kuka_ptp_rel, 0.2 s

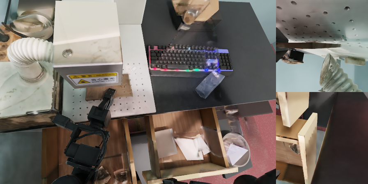R joints 147 -112 -44 -135 109 14 27, -71 -79 -31, -1 66 -75, -24 73 64, 98. L joints 37 21 -30 -124 93 -13 2, 295 44 37, 88 -42 -23, 26 0 97, 7. Camera 157 28 497, 28 -17 -95, -14 -98 14

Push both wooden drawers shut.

R: PTP_REL {A1 3.03, A2 -2.53, A3 0.01, A4 1.19, A5 2.28, A6 2.54, A7 3.64}
R: GRIP(98.2)
L: GRIP(0.0)
